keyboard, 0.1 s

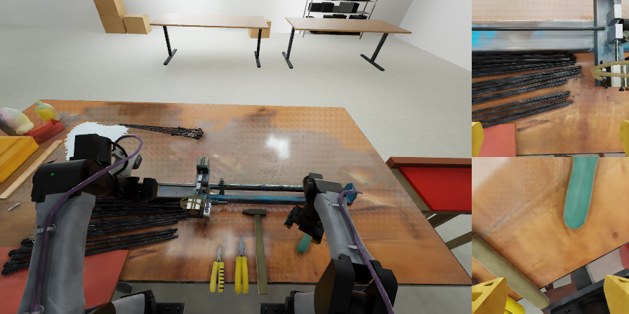R 247 655 273, 0 100 -5, 83 -3 -56, 66. L -288 480 322, 2 87 49, 100 -2 -2, 93. Camera 799, 2 72 70, 100 -3 0

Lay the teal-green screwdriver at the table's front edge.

R> d8 w3 e1 x1
